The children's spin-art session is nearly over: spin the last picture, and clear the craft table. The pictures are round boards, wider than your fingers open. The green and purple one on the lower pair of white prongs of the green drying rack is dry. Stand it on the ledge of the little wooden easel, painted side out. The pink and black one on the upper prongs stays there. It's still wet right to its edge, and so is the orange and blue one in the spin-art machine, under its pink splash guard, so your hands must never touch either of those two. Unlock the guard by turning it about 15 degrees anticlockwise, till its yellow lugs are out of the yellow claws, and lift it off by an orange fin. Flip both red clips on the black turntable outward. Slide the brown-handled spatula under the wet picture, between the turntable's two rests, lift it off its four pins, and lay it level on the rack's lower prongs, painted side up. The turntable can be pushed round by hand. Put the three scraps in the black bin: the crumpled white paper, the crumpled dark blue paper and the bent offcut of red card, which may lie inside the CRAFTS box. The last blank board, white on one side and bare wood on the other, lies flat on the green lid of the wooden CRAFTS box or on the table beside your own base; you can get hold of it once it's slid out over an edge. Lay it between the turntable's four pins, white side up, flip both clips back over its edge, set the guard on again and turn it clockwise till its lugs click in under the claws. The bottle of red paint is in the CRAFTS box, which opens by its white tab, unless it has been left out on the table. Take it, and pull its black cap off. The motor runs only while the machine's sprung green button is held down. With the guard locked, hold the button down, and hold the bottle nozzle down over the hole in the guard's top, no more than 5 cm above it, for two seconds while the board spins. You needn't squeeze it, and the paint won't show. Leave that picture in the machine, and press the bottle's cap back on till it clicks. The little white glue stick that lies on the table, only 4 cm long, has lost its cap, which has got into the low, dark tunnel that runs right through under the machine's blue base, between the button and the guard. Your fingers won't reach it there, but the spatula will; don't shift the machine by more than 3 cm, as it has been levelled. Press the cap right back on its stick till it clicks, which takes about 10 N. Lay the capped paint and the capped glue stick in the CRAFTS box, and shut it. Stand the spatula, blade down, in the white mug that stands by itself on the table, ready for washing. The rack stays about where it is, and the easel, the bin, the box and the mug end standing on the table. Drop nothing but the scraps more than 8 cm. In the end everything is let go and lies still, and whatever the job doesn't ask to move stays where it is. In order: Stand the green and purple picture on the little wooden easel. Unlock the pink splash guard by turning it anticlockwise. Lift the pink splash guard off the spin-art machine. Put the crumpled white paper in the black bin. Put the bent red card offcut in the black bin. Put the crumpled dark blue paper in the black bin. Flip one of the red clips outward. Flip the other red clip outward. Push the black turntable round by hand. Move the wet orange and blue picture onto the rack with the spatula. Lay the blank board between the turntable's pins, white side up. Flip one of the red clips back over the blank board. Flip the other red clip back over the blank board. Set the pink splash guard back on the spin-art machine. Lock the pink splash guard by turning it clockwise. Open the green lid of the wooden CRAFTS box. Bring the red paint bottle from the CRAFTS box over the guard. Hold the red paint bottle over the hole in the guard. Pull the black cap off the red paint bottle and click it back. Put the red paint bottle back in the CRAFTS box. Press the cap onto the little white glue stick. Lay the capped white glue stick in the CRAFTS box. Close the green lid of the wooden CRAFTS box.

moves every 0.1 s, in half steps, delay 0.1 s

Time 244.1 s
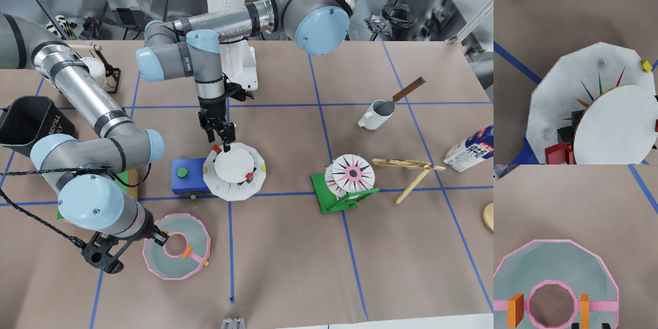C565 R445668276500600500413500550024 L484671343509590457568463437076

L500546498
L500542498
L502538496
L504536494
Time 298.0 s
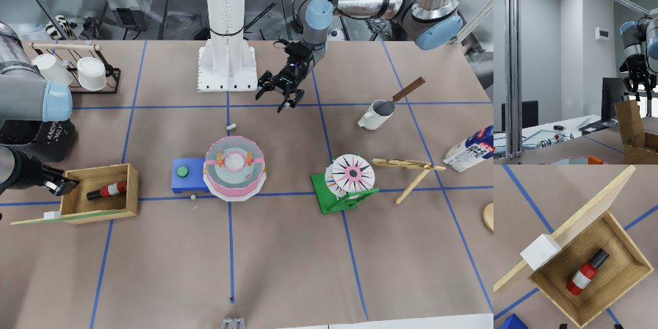C565 R394644307502597524418488556046 L519642365442500419419500558076

R504512548500530504500
R502508532500518502500
R503506520500510502500
R501504512
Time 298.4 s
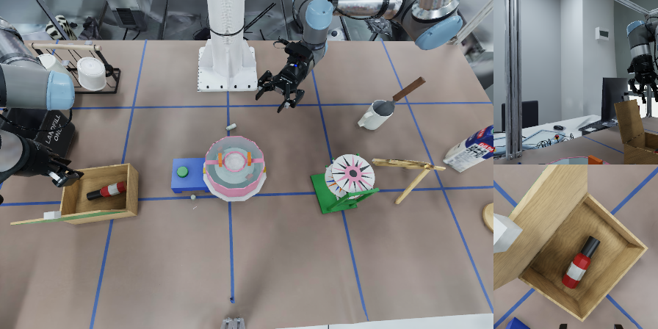C565 R395645312503597523425487565046 L519642365442500419419500558076

R502504506
R500504504
R500504502
hold
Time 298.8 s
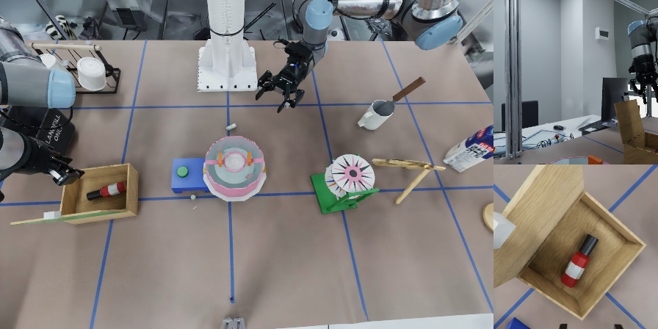C565 R395646313503597523426487566046 L519642365442500419419500558076

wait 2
R500508498500504500500
R496526492500512500500
R491556486500526502500
R485586481498540502500
R479614481498552502500
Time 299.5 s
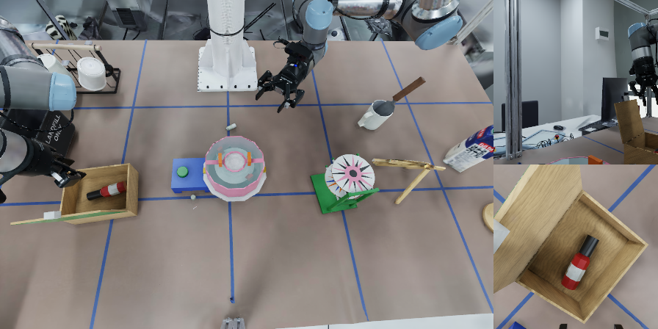C565 R394649312504597523429487569046 L519642365442500419419500558076

R473634483498560504500
R469642488500564502500
R466638494500564502500
R466622500502556502500
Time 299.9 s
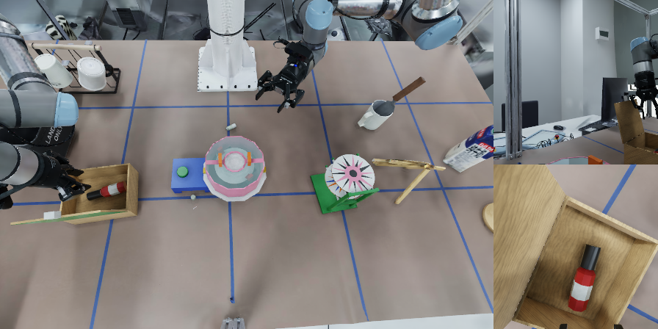C565 R392664310508598520447487584046 L519642365442500419419500558076

R472594505502544502500
R480562505502530500500
R488536503502518500500
R494518502500510500500
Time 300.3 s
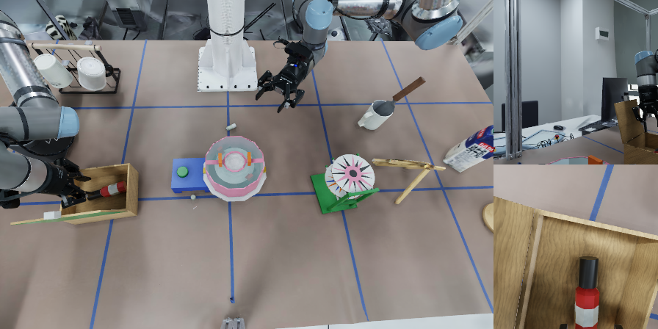C565 R388676311511598519465486593046 L519642365442500419419500558076

R498508500
hold
hold
hold
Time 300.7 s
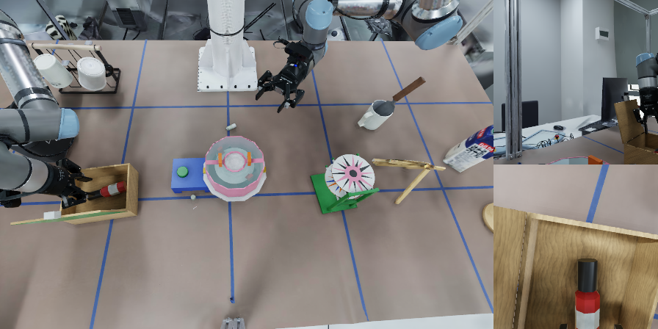C565 R388677311512598519467486593046 L519642365442500419419500558076

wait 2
R500512502
R502522506
R502534508
R504542510
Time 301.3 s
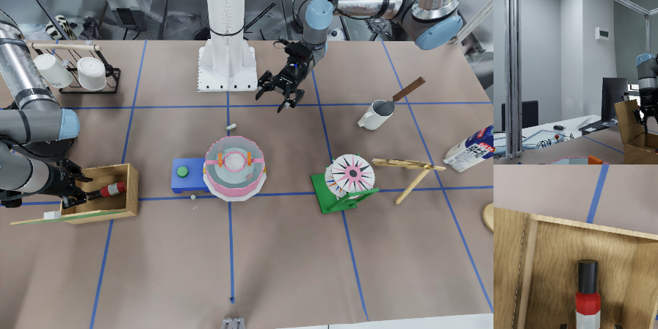C565 R388679311512598518468486594046 L519642365442500419419500558076

R504546510
R504548510
R504540508
R504540508
